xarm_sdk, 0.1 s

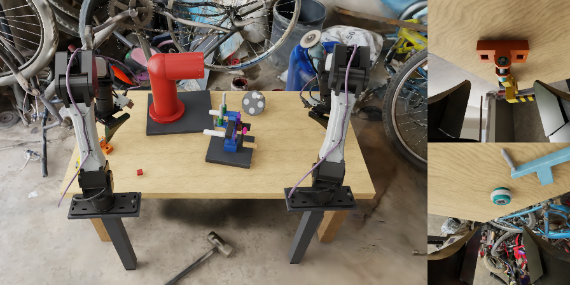R 280 -461 470, -30 -20 -93, 56 -83 0, 58. L 294 393 474, -13 10 -99, -62 -78 0, 86. Camera -578 26 1402, 66 -3 -75, -4 -100 0
right.set_servo_cartesian([280.3, -460.9, 470.5, -179.9, 20.9, 34.3])
right.set_gripper_position(563)
left.set_servo_cartesian([294.2, 393.3, 473.8, 179.8, 9.5, -38.3])
left.set_gripper_position(841)

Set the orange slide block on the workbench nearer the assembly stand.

right.set_servo_cartesian([280.1, -460.8, 470.4, -179.8, 20.9, 34.3])
right.set_gripper_position(566)
left.set_servo_cartesian([302.1, 392.1, 461.6, 181.1, 7.8, -38.5])
left.set_gripper_position(850)
